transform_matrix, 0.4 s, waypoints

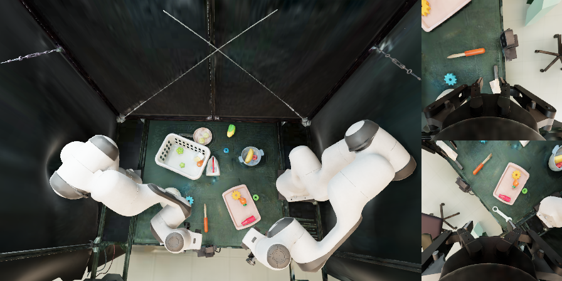R -305 -211 274, 1 3 -100, 77 -64 -1, 85. L -271 106 112, 3 -4 -100, -99 12 -3, 42. Camera -232 -28 1377, 35 1 -94, 0 -100 -1
right matrix: 0.638 0.769 0.014 -0.305 0.769 -0.639 0.027 -0.211 0.030 -0.006 -1.000 0.274; gripper: 0.085
left matrix: -0.120 -0.992 0.030 -0.271 -0.992 0.119 -0.035 0.106 0.032 -0.034 -0.999 0.112; gripper: 0.042

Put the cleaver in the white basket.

right matrix: 0.298 0.954 -0.001 -0.397 0.954 -0.298 0.002 -0.325 0.001 -0.001 -1.000 0.235
left matrix: 0.020 -1.000 0.002 -0.287 -1.000 -0.020 0.007 0.113 -0.007 -0.002 -1.000 0.059
